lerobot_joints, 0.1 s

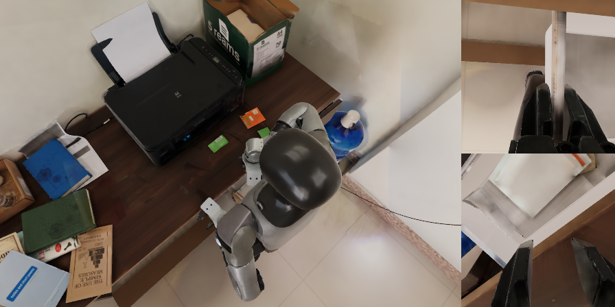R joints -68 -42 89 -38 -21 48 71, 165 -57 19, 0 1 -100, 57 82 1, 32. L joints 32 17 -16 -36 -39 48 34, 113 130 -65, 46 -2 -89, 14 -99 9, 6. Camera -69 200 896, 34 -25 -91, -58 -81 0
{"right_j1.pos": -68.0, "right_j2.pos": -41.7, "right_j3.pos": 89.1, "right_j4.pos": -37.7, "right_j5.pos": -21.0, "right_j6.pos": 47.6, "right_j7.pos": 71.5, "right_grip.pos": 40, "left_j1.pos": 31.6, "left_j2.pos": 16.5, "left_j3.pos": -15.6, "left_j4.pos": -35.8, "left_j5.pos": -38.8, "left_j6.pos": 48.1, "left_j7.pos": 34.4, "left_grip.pos": 8}

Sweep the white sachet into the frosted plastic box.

{"right_j1.pos": -68.7, "right_j2.pos": -41.8, "right_j3.pos": 88.6, "right_j4.pos": -39.9, "right_j5.pos": -20.6, "right_j6.pos": 49.2, "right_j7.pos": 73.0, "right_grip.pos": 40, "left_j1.pos": 31.6, "left_j2.pos": 16.5, "left_j3.pos": -15.6, "left_j4.pos": -35.8, "left_j5.pos": -38.8, "left_j6.pos": 48.1, "left_j7.pos": 34.4, "left_grip.pos": 0}
